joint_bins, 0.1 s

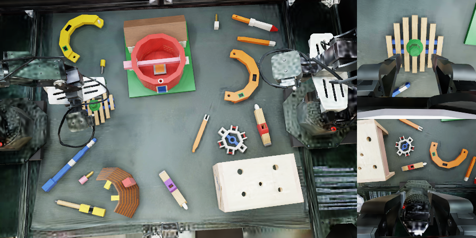R joints -4 -40 22 2 104 -2, 1 -317 298, -2 6 -100, 100 -1 -2, 38. L joints 14 -11 43 1 57 94, 74 221 83, 1 -1 -100, 17 -99 1, 46. Camera -191 -26 901, 23 -2 -97, -5 -100 0

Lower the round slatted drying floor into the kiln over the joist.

128 127 128 128 128 128 153 128 128 128 128 128 128 191
